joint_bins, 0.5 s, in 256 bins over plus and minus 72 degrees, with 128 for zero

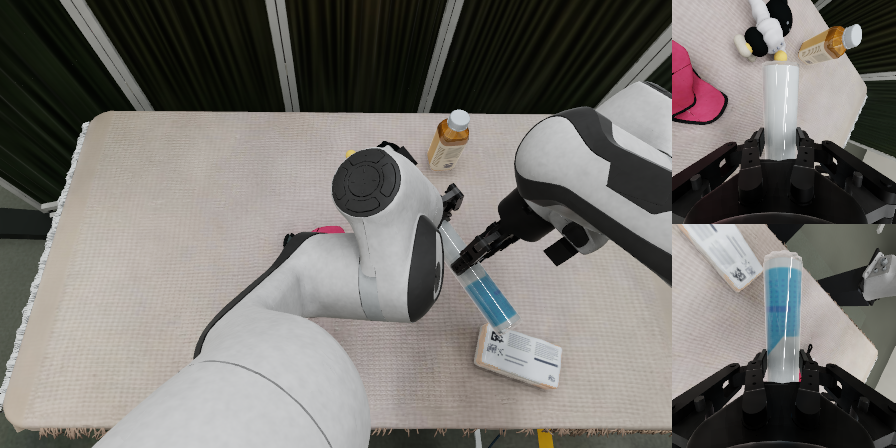R joints -21 1 18 -128 24 111 89, 456 -191 197, -24 41 -88, -44 76 48, 39. L joints -34 10 -3 -125 -34 159 -81, 522 -137 201, 24 -43 -87, 43 -76 49, 39. Camera 258 39 812, 40 -2 -92, -3 -100 1

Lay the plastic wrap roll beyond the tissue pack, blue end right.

128 128 128 128 128 128 128 1 128 128 128 128 128 128 128 217
